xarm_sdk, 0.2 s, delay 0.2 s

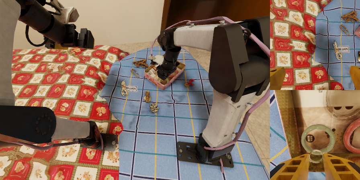R 346 -77 67, 1 6 -100, 78 -63 -3, 21. L 274 271 306, 46 -2 -89, 1 -100 3, 94. Camera -57 -5 562, 52 13 -84, 12 -99 -8
right.set_servo_cartesian([345.5, -77.3, 66.6, -178.3, -2.9, 51.0])
right.set_gripper_position(187)
left.set_servo_cartesian([273.8, 271.4, 306.4, 178.3, -27.4, 1.3])
left.set_gripper_position(850)

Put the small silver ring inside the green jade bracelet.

right.set_servo_cartesian([347.4, -75.6, 30.7, -179.4, -4.9, 51.6])
right.set_gripper_position(0)
left.set_servo_cartesian([273.8, 271.4, 306.5, 178.3, -27.4, 1.3])
